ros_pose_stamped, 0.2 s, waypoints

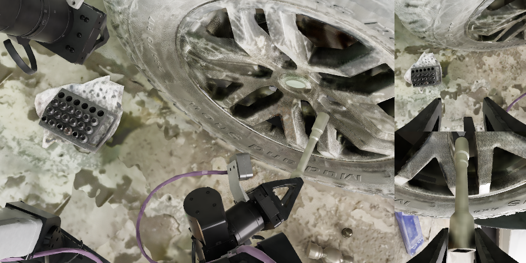R 310 -71 398, 92 -38 -13, 4 -23 97, 21. L 275 269 632, 48 -1 -88, -2 -100 0, 35. Camera 68 -33 1138, 30 19 -93, 54 -84 0
right_pose: {position: {x: 0.3102, y: -0.0711, z: 0.3978}, orientation: {x: 0.661, y: 0.355, z: 0.419, w: 0.511}}
right_gripper: {position: 0.0215}
left_pose: {position: {x: 0.2754, y: 0.2692, z: 0.6318}, orientation: {x: 0.969, y: -0.008, z: 0.248, w: 0.004}}
left_gripper: {position: 0.0350}

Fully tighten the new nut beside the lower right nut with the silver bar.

right_pose: {position: {x: 0.3298, y: -0.0668, z: 0.3984}, orientation: {x: 0.668, y: 0.355, z: 0.432, w: 0.491}}
right_gripper: {position: 0.0000}
left_pose: {position: {x: 0.2755, y: 0.2692, z: 0.6320}, orientation: {x: 0.969, y: -0.008, z: 0.248, w: 0.004}}
left_gripper: {position: 0.0357}
